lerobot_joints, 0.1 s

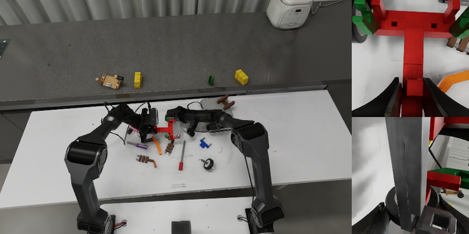R joints 16 132 -82 -77 -53 -58, 464 19 63, 33 89 -32, -12 38 92, 51. L joints -12 113 -76 -39 50 104, 385 105 59, 11 -49 -86, -99 1 -14, 20. Camera -98 10 933, 53 -1 -85, -5 -100 -2
{"right_j1.pos": 16.0, "right_j2.pos": 132.2, "right_j3.pos": -81.8, "right_j4.pos": -76.8, "right_j5.pos": -52.5, "right_j6.pos": -57.7, "right_grip.pos": 52, "left_j1.pos": -11.7, "left_j2.pos": 112.9, "left_j3.pos": -75.6, "left_j4.pos": -39.1, "left_j5.pos": 50.0, "left_j6.pos": 104.0, "left_grip.pos": 20}

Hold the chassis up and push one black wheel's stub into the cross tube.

{"right_j1.pos": 16.2, "right_j2.pos": 131.8, "right_j3.pos": -80.0, "right_j4.pos": -75.5, "right_j5.pos": -52.9, "right_j6.pos": -59.4, "right_grip.pos": 11, "left_j1.pos": -11.7, "left_j2.pos": 112.9, "left_j3.pos": -75.6, "left_j4.pos": -39.1, "left_j5.pos": 50.0, "left_j6.pos": 104.0, "left_grip.pos": 0}
